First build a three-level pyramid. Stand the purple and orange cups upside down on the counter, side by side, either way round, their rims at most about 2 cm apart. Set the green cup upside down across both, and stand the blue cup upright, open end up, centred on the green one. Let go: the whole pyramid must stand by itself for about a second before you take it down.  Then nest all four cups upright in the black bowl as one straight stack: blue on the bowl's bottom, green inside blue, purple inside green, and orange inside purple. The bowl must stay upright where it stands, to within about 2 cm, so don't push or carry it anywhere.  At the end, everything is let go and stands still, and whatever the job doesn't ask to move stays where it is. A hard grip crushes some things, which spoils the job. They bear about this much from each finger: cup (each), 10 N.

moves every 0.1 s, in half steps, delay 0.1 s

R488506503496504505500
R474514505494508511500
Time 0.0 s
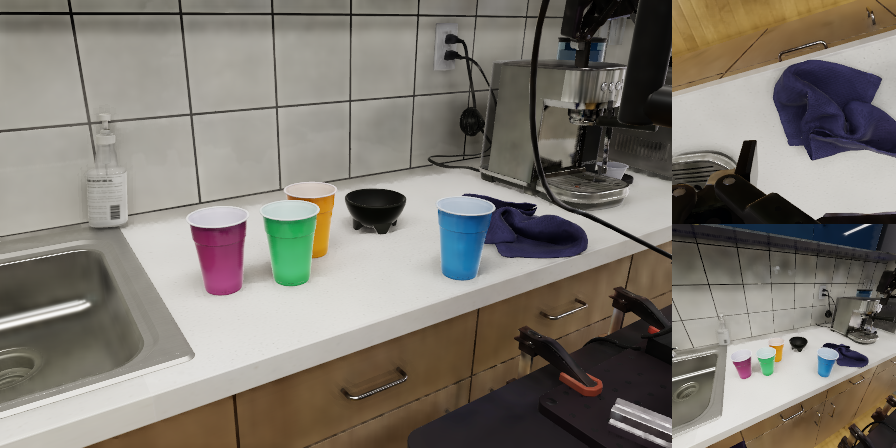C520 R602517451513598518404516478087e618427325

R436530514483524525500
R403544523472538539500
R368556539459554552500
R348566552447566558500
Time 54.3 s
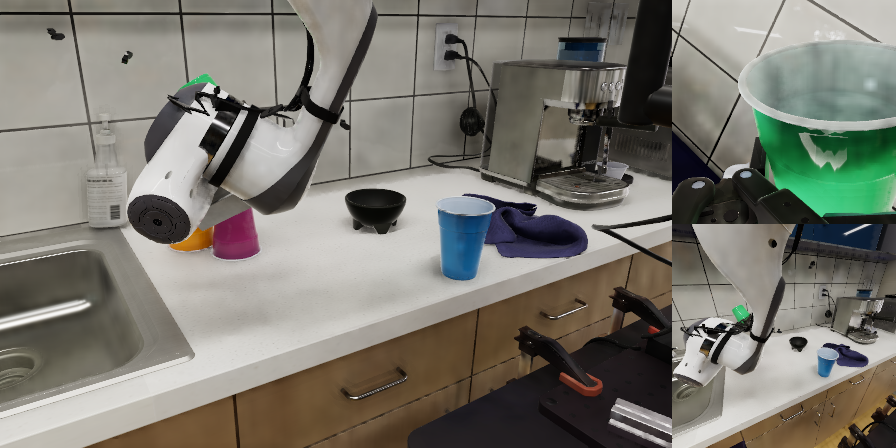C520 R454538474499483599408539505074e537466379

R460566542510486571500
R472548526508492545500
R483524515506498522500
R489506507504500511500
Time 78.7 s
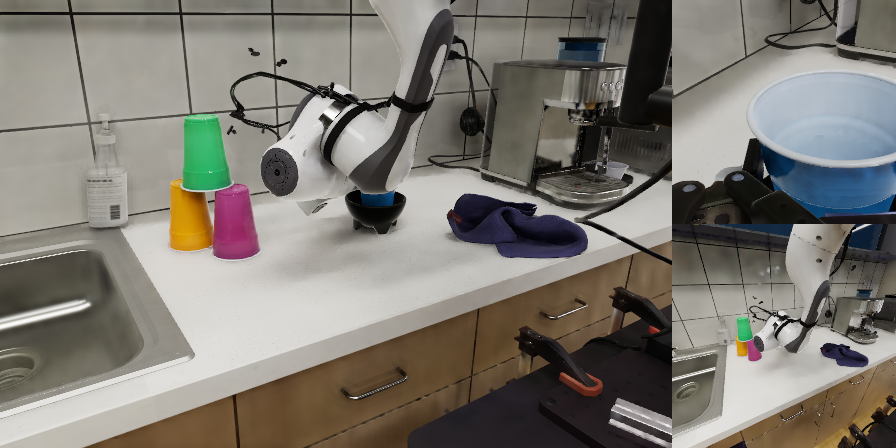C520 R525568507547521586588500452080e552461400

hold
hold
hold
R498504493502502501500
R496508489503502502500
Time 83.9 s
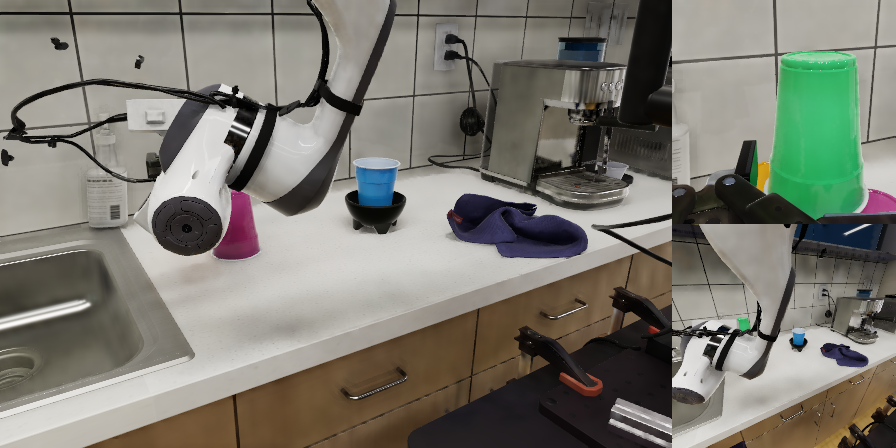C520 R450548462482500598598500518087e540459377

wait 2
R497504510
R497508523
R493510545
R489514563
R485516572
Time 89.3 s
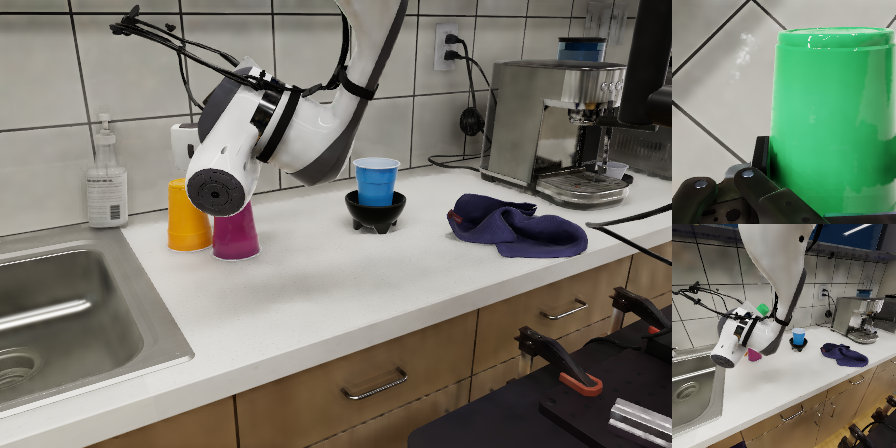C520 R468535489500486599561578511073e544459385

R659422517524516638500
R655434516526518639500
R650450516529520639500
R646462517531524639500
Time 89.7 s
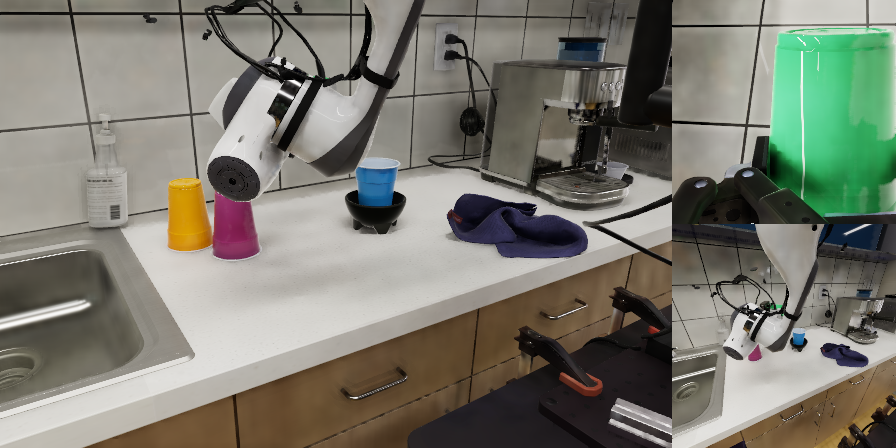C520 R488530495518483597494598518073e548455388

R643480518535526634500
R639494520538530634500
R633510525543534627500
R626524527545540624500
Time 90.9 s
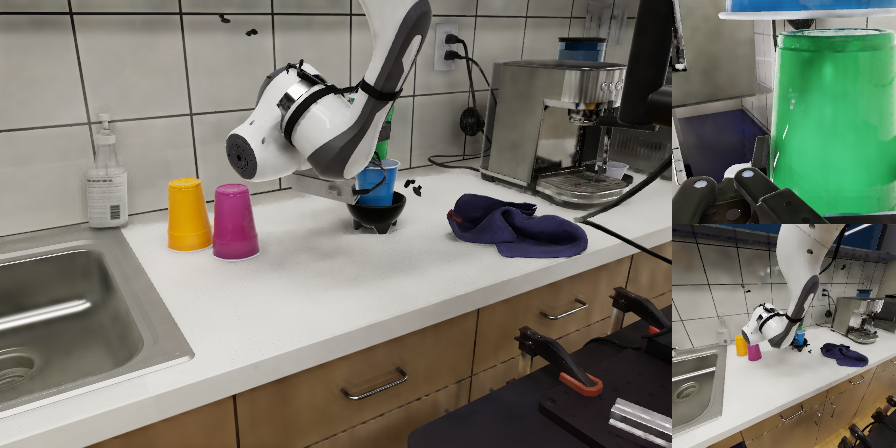C520 R522546506559501581419499559073e551462400

R521468486501512496500
R523470487501512496500
R519472489499510494500
R513478493498506496500
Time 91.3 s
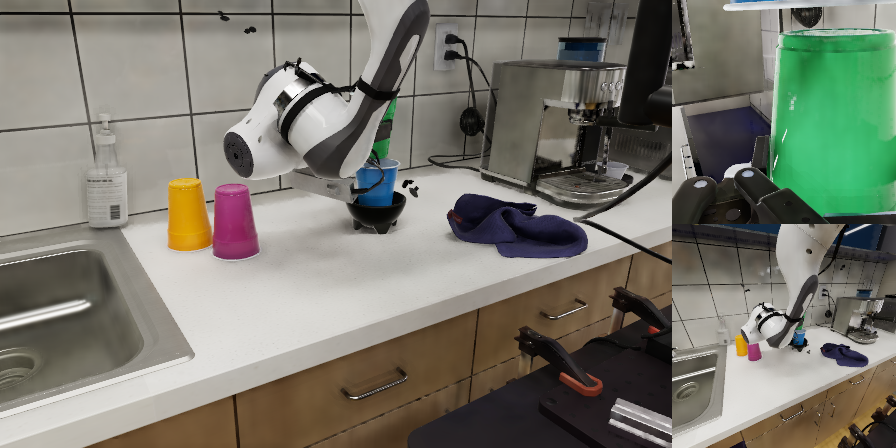C520 R523544505562500579421498562073e551462400

R509484495
R505488496
R502492497
R502496497
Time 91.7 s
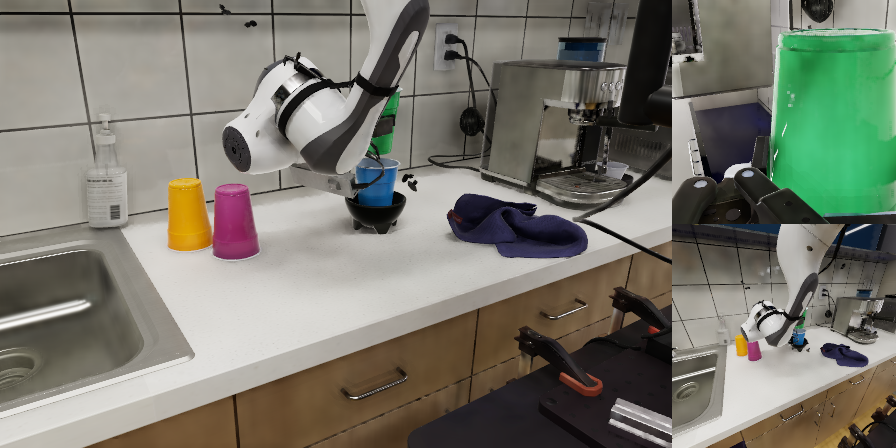C520 R524542505564500577423499564073e552461400

R502500497
R502502497
R502502497
hold
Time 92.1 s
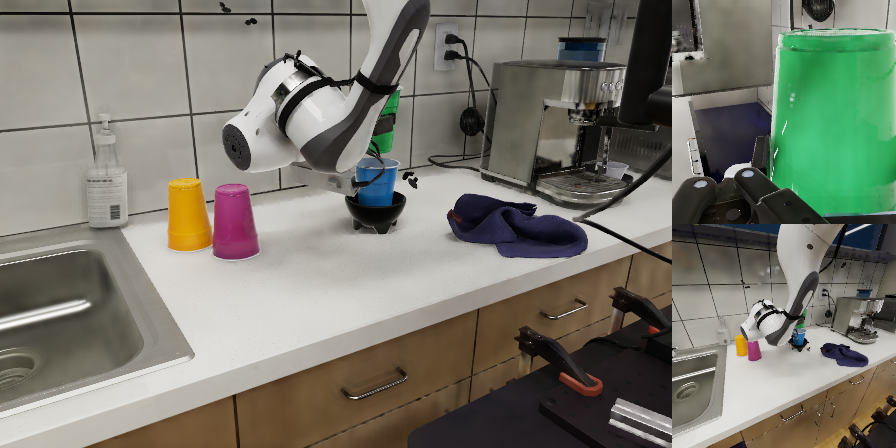C520 R524542505564500577423500564073e552461400

hold
hold
hold
hold
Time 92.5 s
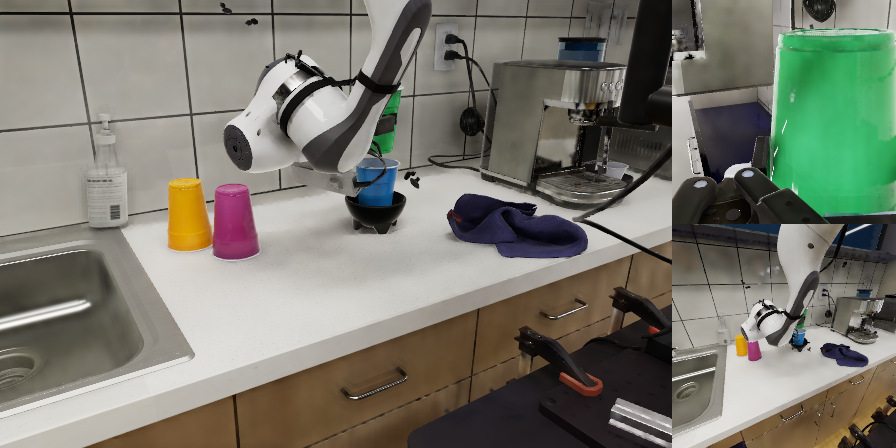C520 R525542504563500577423500563073e552460400

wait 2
R497514500
R496524499
R496544499499500502500
R494562501
R493578499
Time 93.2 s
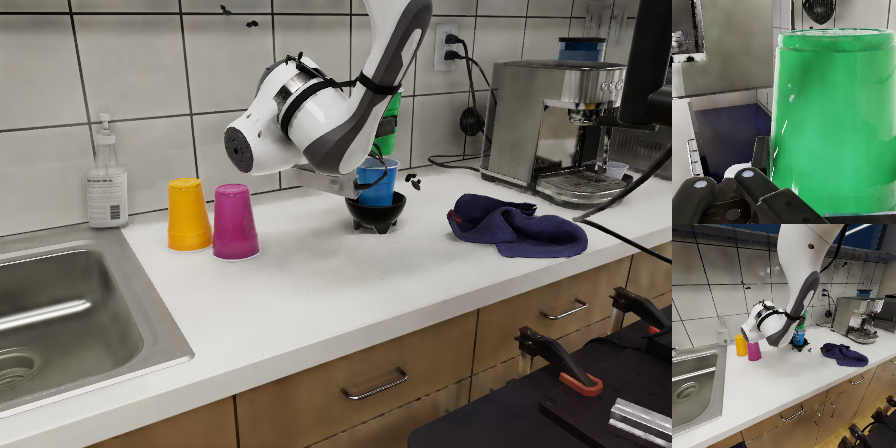C520 R525543504563500578422501563073e552461400

R491586498
R485582496
R480572497
R477554500
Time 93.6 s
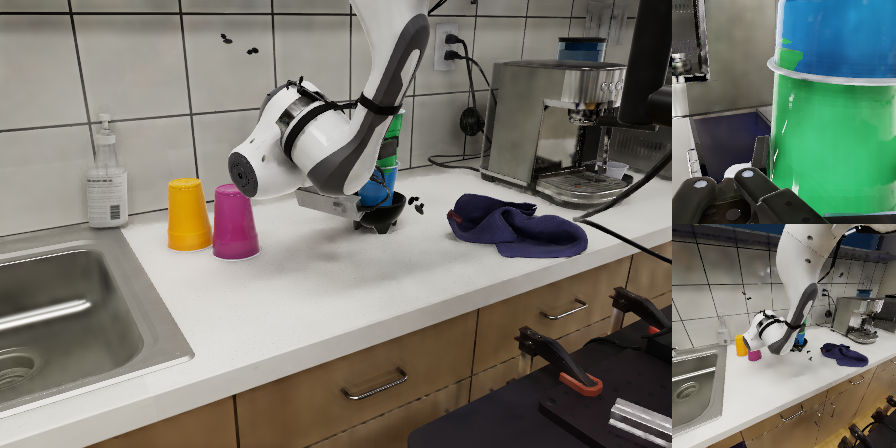C520 R525553502563501578422502563073e550465402

R479540501
R482526504504504501514
R485518503504504501514
R488514503504504501511
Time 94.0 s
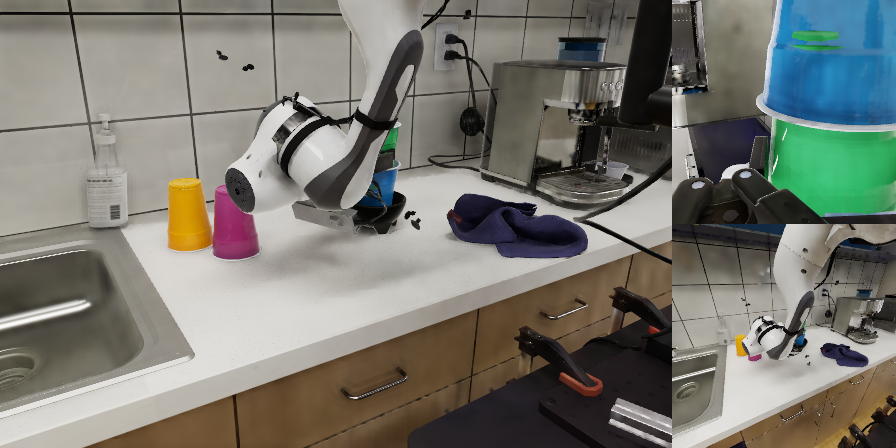C520 R524558501562501578422502562080e549468402

R489512501
R485512493
R481512488
R475512480
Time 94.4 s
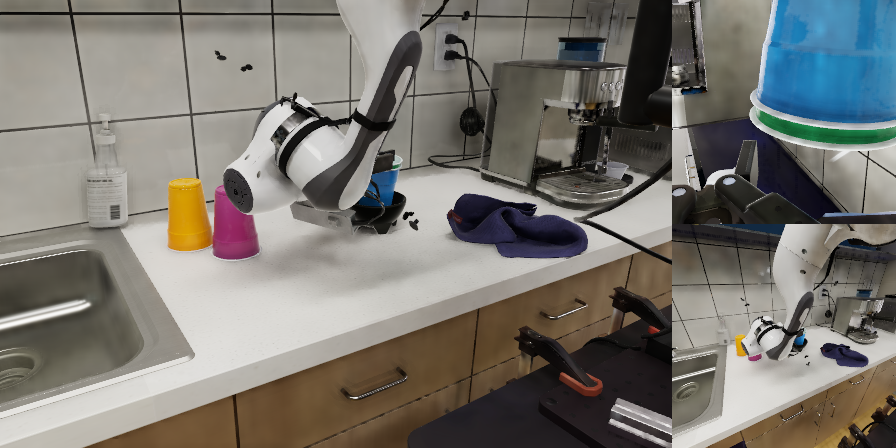C520 R523558501562502579421501562087e548469402

R471510475503504500500
R473510476504506498500
R478508480504506498500
R486508489504506498500
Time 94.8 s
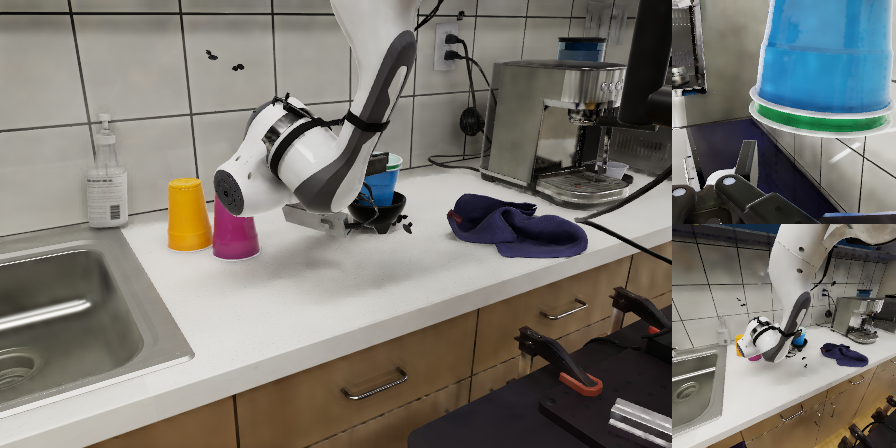C520 R519558498561503579421501561087e547469400

R492510497504506498500
R497510500504506498500
R497510500504506498500
R497510500504506498500
R497510500504506498500
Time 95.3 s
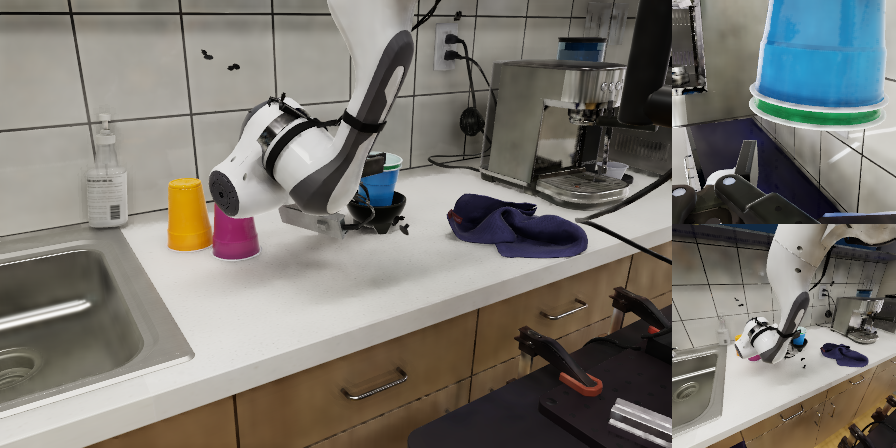C520 R518558497561503579421501561087e546469400

R496508502504506498500
R494506501
R494502501
R496500502
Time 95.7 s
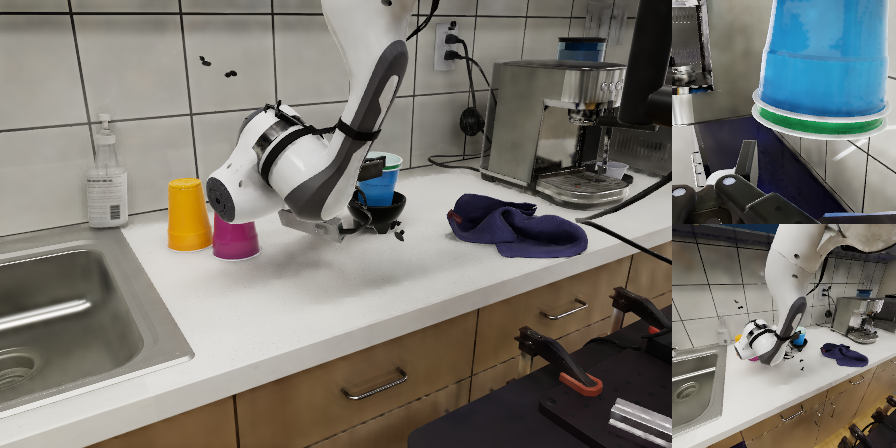C520 R518559496563501577423501563087e545472400

R499496502
R502494501
R503494502
R503496502
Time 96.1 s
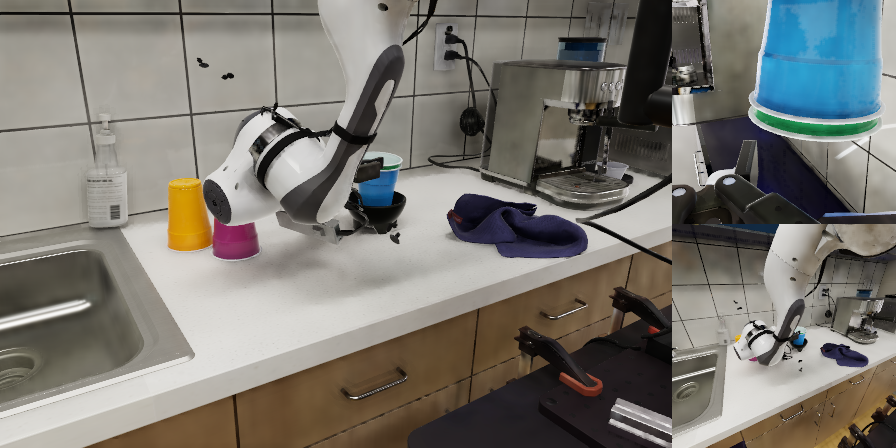C520 R518560497564500577423500564087e545473400

R503496500
hold
hold
hold
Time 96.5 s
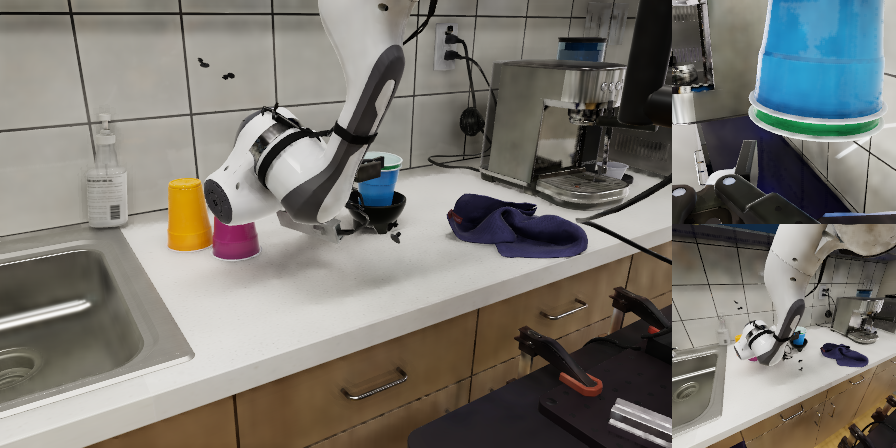C520 R518559497564500577423500564087e545473400

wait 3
R491494485
R479490471
R457482441499484502500
R440474415497470500500
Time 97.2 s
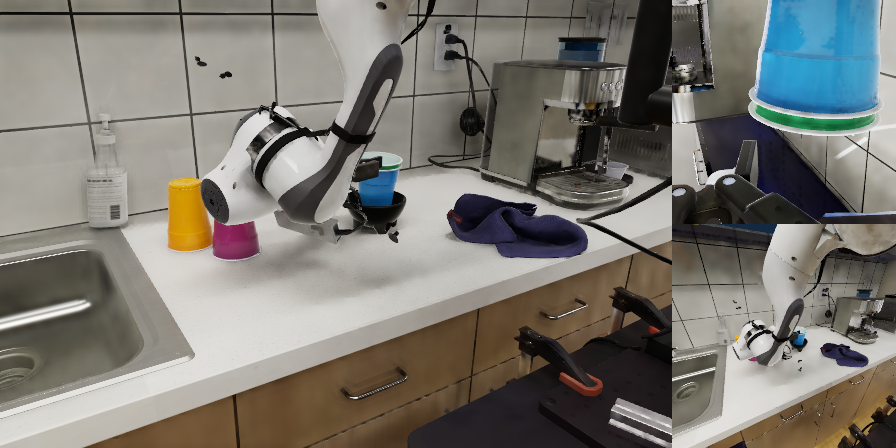C520 R516559495563501577423501563087e544472399

R422460389494450501500
R412448376492432504500
R394444382477418510500
R387446392465412513500
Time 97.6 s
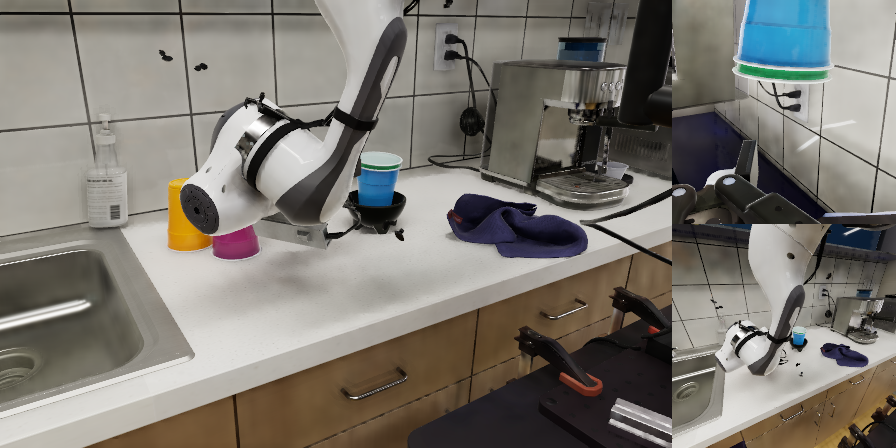C520 R502555480545503589411504545087e545462391

R374466407455422516500
R367486417451432515500
R362518430460454509500
R354542440469470507500
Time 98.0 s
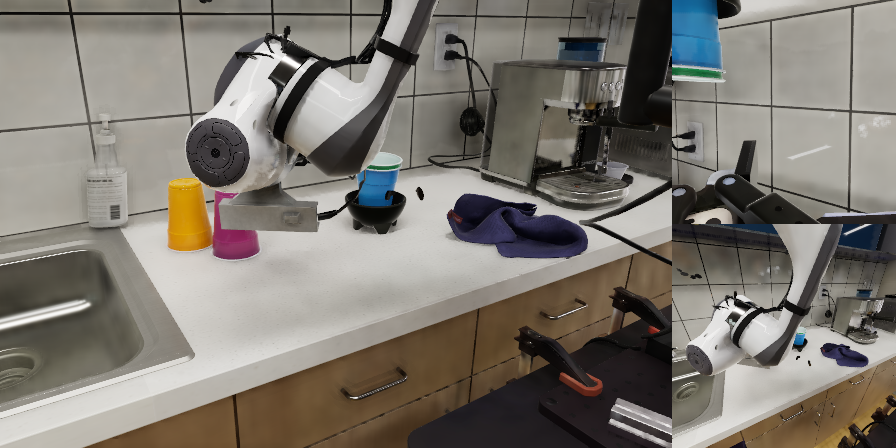C520 R482551465509526596400502509087e554446383

R369558454482482504500
R377570465488492503500
R408566484492498501500
R431556497493500502500
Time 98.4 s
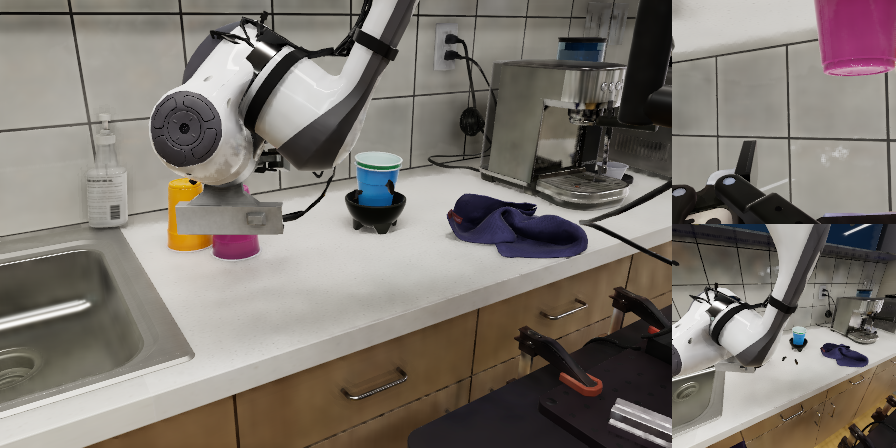C520 R466555456499535594400500498087e552448383

R455538506
R470524509
R478514508
R482510506
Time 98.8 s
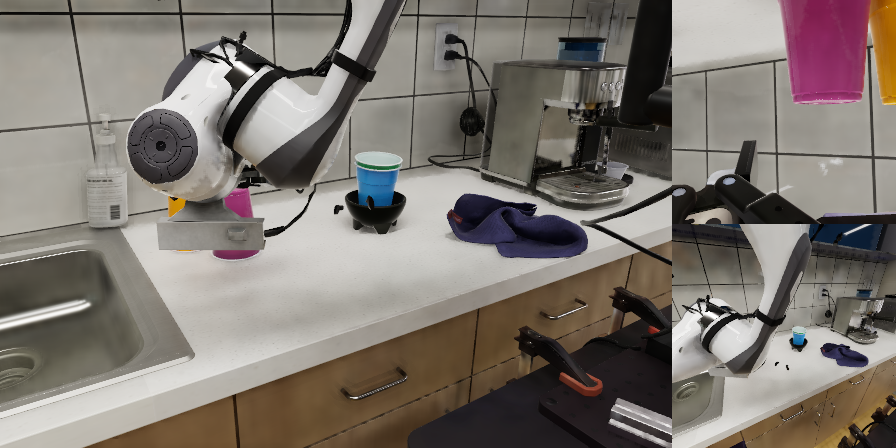C520 R461560456498537593400500498087e548453384

R484510505
R484512505
R486512505
R492510504
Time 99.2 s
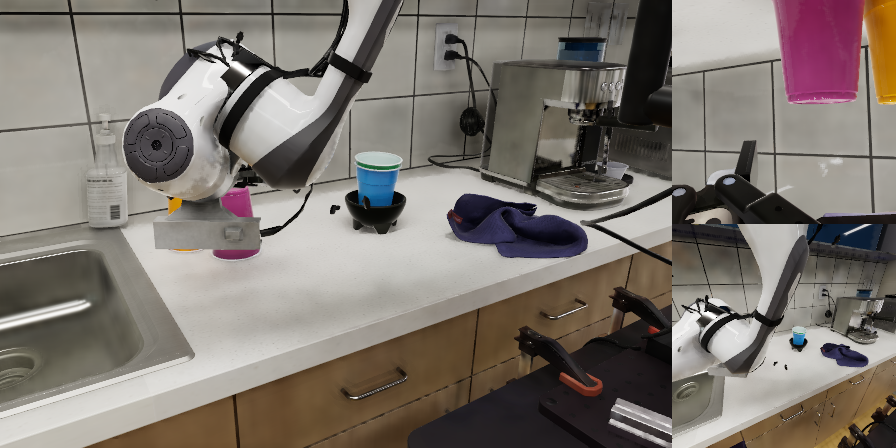C520 R460560456498537593400500498087e548453384

R498508503
R500502503
hold
R503496502
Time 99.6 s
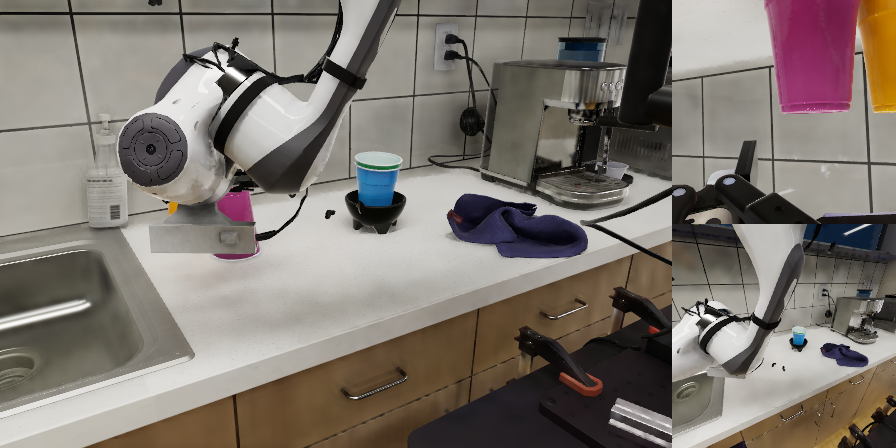C520 R458562456498538593400499499087e547455385

R503496500
R503496500
R501496498
R501496498
R503496500
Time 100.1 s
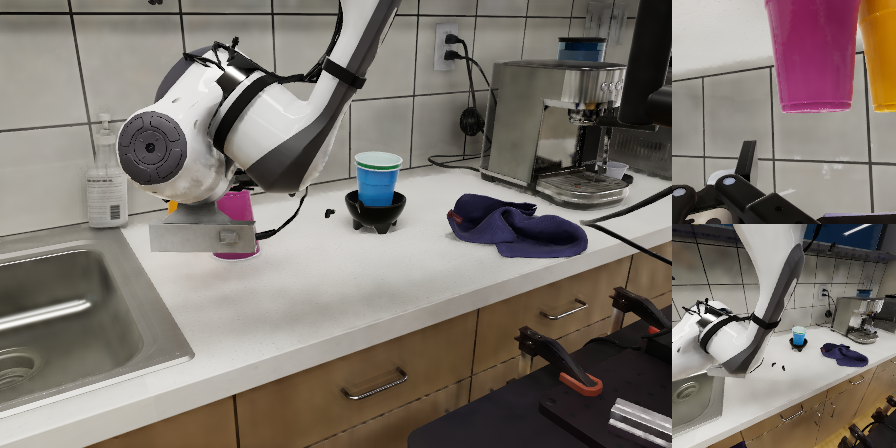C520 R458562457499538593400499499087e547455386

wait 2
R502508501
R502518507
R502538514
R501556521
R497570536
R490578548
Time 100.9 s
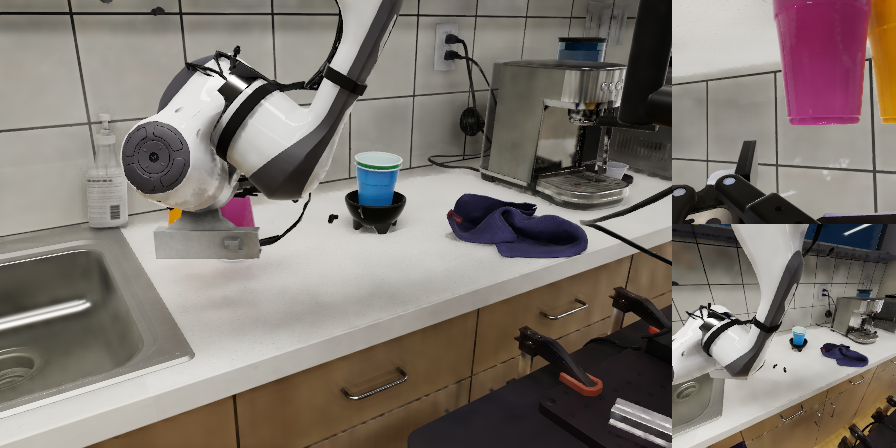C520 R460565457500538592400501500087e546457386

R485578565
R482576575
R479566575501498506500
R478556571499496507500
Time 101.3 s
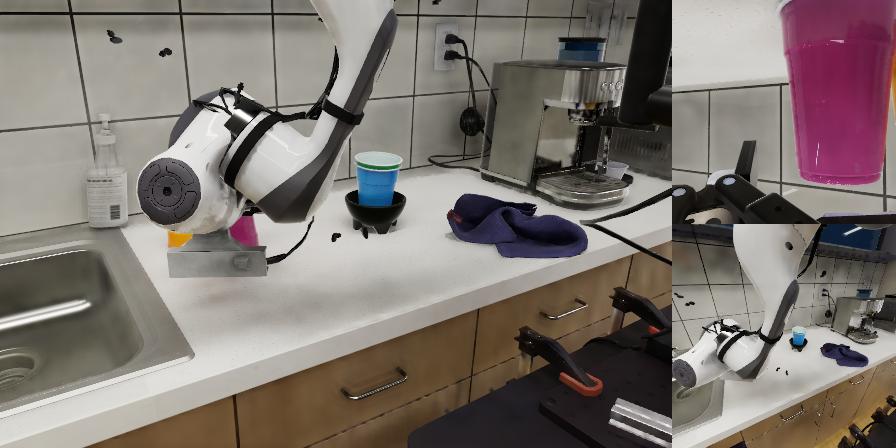C520 R461575465502537593400503501087e543464390

R477542556498496506500
R476530540498494506500
R478520526499494504486
R478514516499494504486
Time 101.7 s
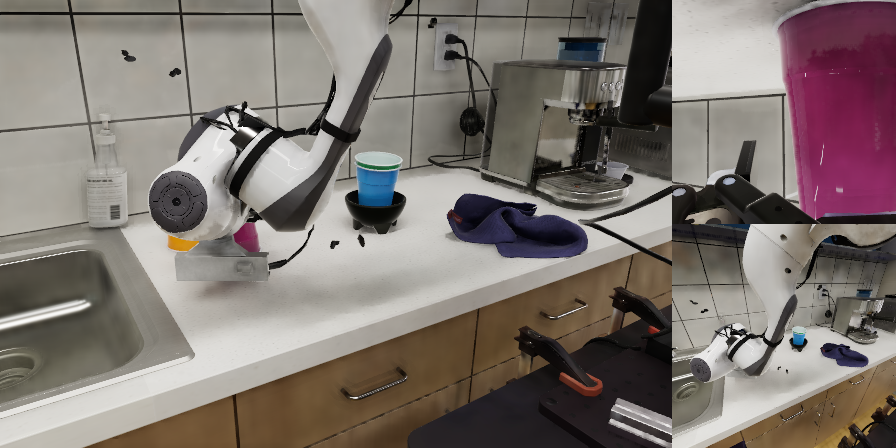C520 R461580473502537593400502502085e542470394

R480516510499494504489
R481518508500494503500
R482524506500494503500
R482530506500494503500
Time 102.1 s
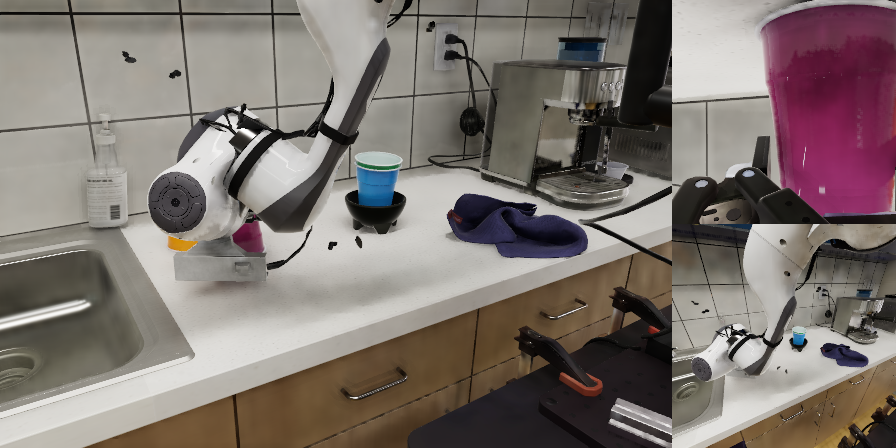C520 R461580474502537593400501502072e542471394

R484530505500494503500
R482530506500494503500
R482526506500494503500
R482524506500494503500
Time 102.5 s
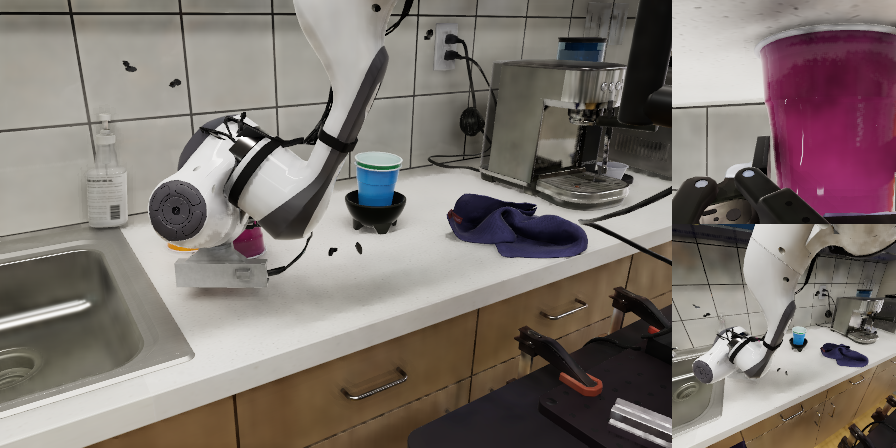C520 R461583474503538593400502502072e541473394

R482518506502492504500
R484514505502492504500
R484512505501494506500
R484510505501494506500
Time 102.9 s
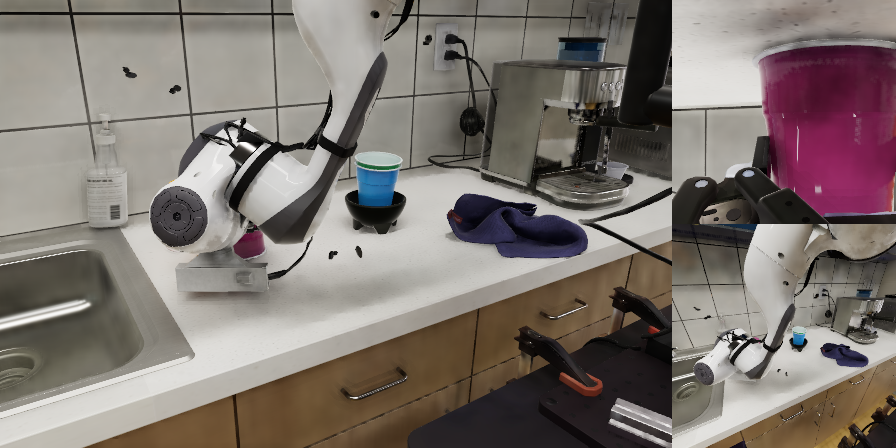C520 R461585474502537593400502502072e541474395

R484510505501494506500
R484510505501494506500
R488508503501496506500
R490508500
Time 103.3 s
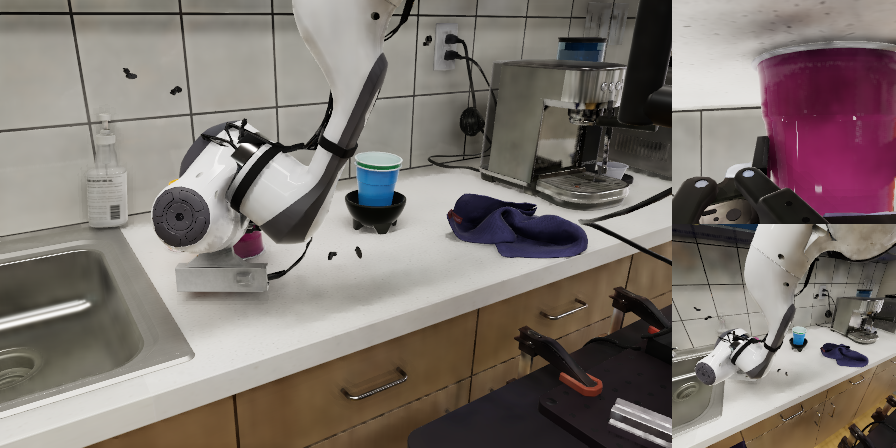C520 R460585475500537593400501500073e540474395

R492506497
R495506496
R497504498
R501504498
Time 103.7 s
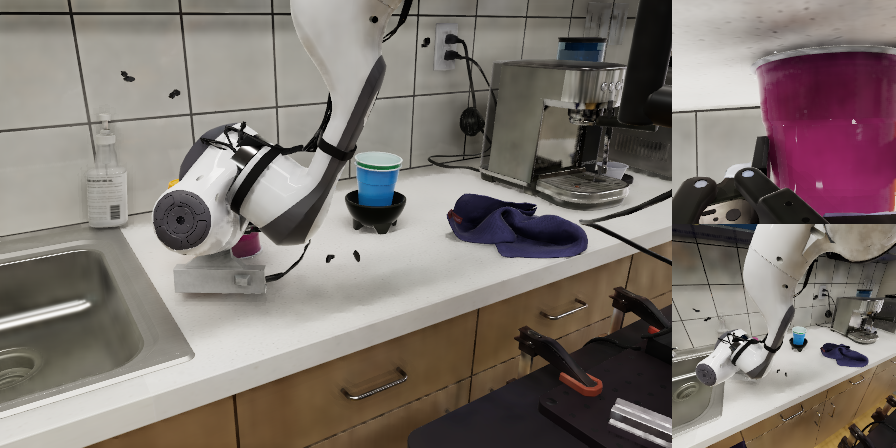C520 R458585475499537593400500499073e540475394

R501504498
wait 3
R503506500
R503508500
R503508500
R503508500
R503486500
R503464500
R507436501499496489500
R513408500499492479500
R548376507503484441500
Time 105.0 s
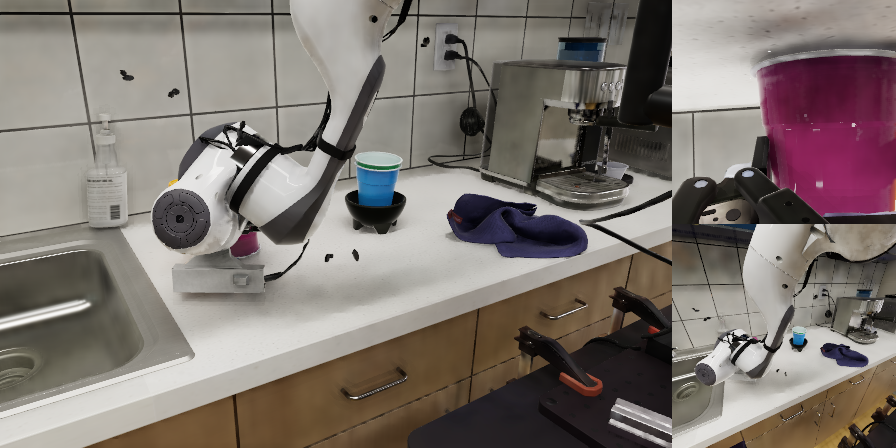C520 R457584475498537593400501498073e540474394

R587356512506480408500
R618346518508484382500
R636342520512492370500
R641344521513498363500
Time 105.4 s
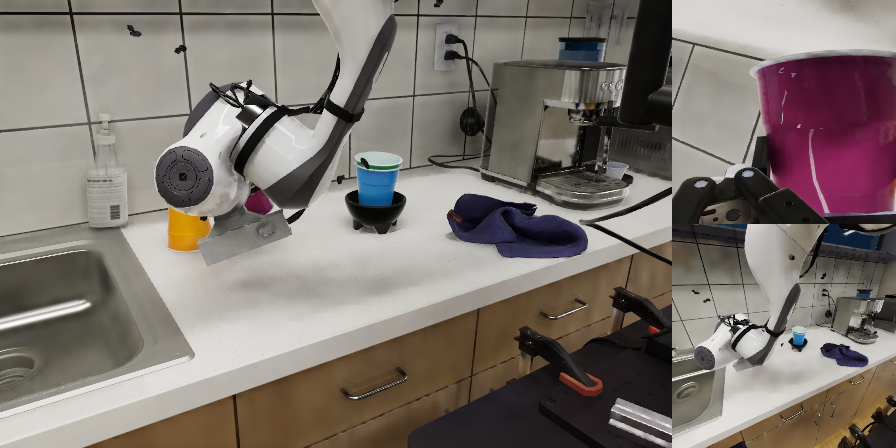C520 R463569479503533594410541488073e544464392

R638348519513504360500
R631356521508510357500
R627362523505516357500
R625374529499520355500
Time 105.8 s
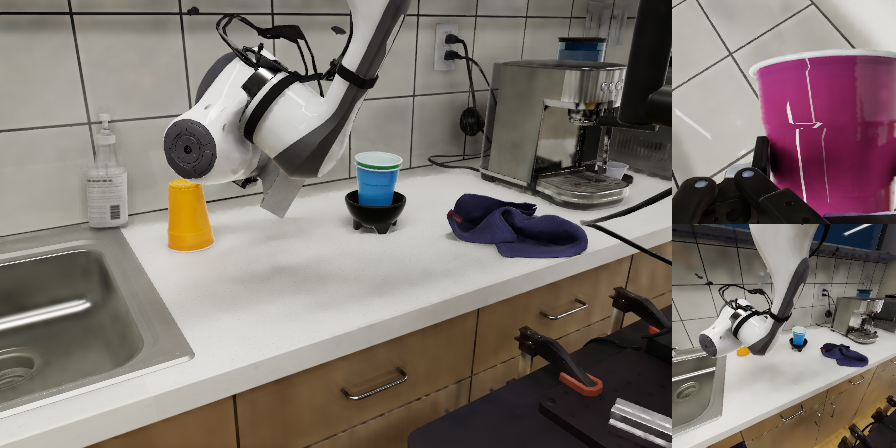C520 R480550485521518596457590492073e547457389

R623384530496526355500
R625398534491530356500
R623410535488536356500
R621432536481540358500
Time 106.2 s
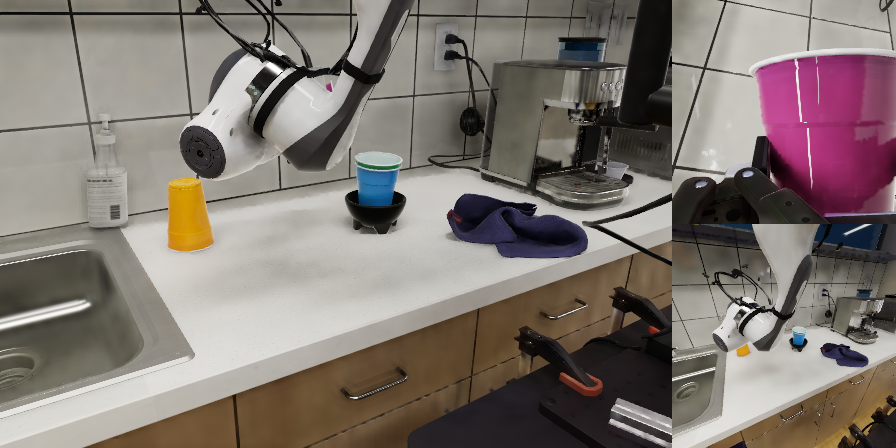C520 R495536493536498593527596492073e547456388

R620450538478542359500
R617480538474544364500
R615500538471542368500
R599516529468536384500
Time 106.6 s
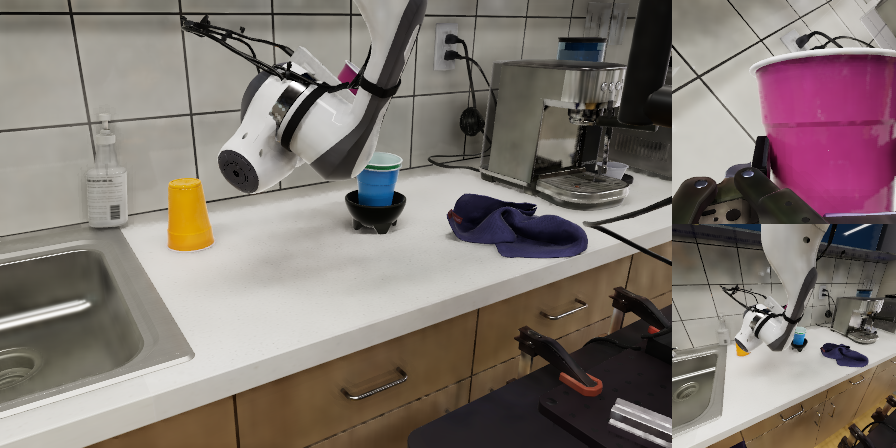C520 R513532501546481587578555471073e546459390

R585524521468532401500
R559514505476524430500
R540502498482518451500
R522488492492512471500
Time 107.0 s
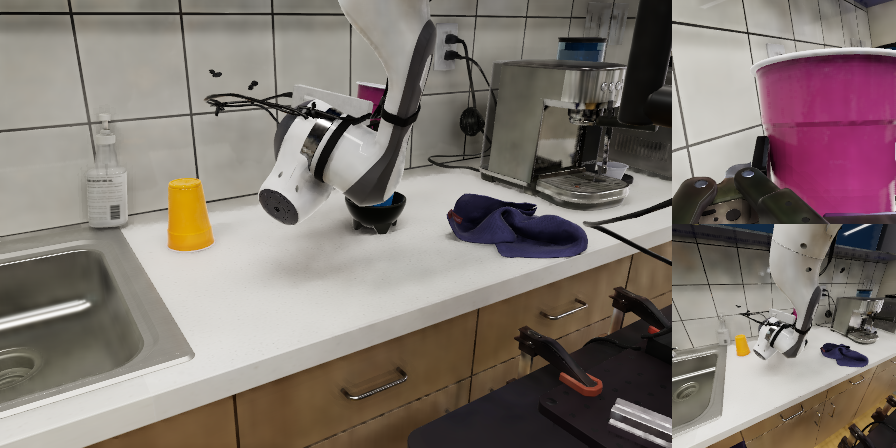C520 R524539506546473585589510455073e544465393

R515478491496508482500
R513474490500506490500
R513474490501506493500
R515474491502506494500
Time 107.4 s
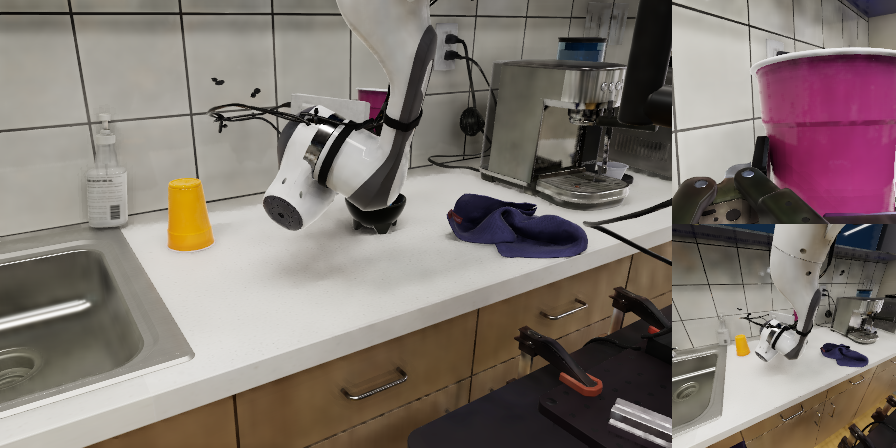C520 R524540506545473585588502453073e544466393

R515474491502506494500
R513476490501504496500
R509484492
R508488493
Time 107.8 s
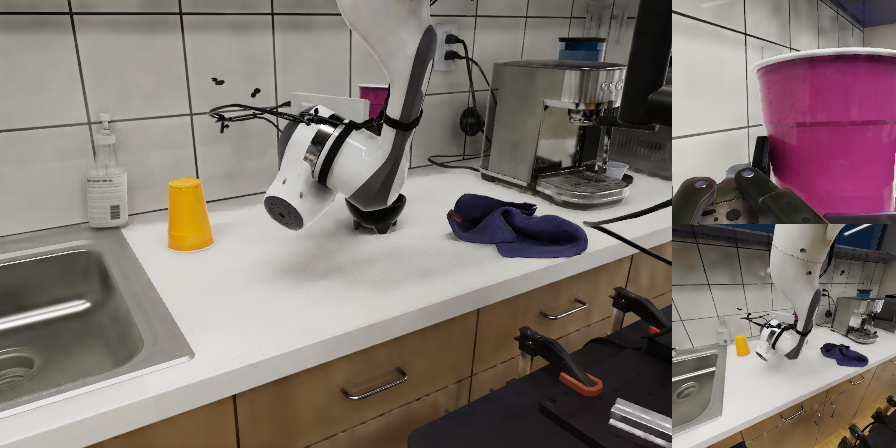C520 R525538506546470583587500452073e544466393

R505492496
R504496498
hold
hold
